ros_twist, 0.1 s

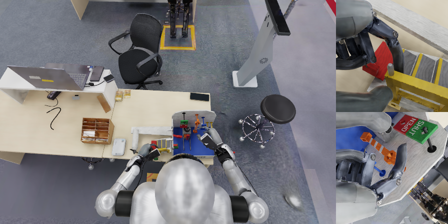R 378 -104 345, 20 86 -48, 96 -8 25, 27, tips 45 125 104, 42 159 117, 15 109 55, -1 115 59, -24 114 57. L 340 145 98, 15 -72 -68, -99 -9 -12, 23, tips 41 -121 89, 43 -141 127, 17 -105 64, 1 -110 63, -23 -110 63. Camera -19 39 1316, 47 3 -88, 4 -100 -1

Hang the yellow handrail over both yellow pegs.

right_twist: {linear: {x: 0.000, y: 0.000, z: 0.000}, angular: {x: 0.00, y: 0.00, z: 0.00}}
right_gripper: {position: 0.032}
right_thumb: {thumb_x: 0.000, thumb_y: 0.000, thumb_z: 0.000}
right_index: {index_x: 0.000, index_y: 0.000, index_z: 0.000}
right_middle: {middle_x: 0.000, middle_y: 0.000, middle_z: 0.000}
right_ring: {ring_x: 0.000, ring_y: 0.000, ring_z: 0.000}
right_little: {little_x: 0.000, little_y: 0.000, little_z: 0.000}
left_twist: {linear: {x: 0.010, y: -0.008, z: 0.003}, angular: {x: 0.05, y: 0.01, z: -0.02}}
left_gripper: {position: 0.000}
left_thumb: {thumb_x: -0.010, thumb_y: -0.011, thumb_z: -0.036}
left_index: {index_x: -0.006, index_y: 0.048, index_z: -0.020}
left_middle: {middle_x: 0.000, middle_y: 0.000, middle_z: 0.000}
left_ring: {ring_x: 0.000, ring_y: 0.000, ring_z: 0.000}
left_little: {little_x: 0.000, little_y: 0.000, little_z: 0.000}
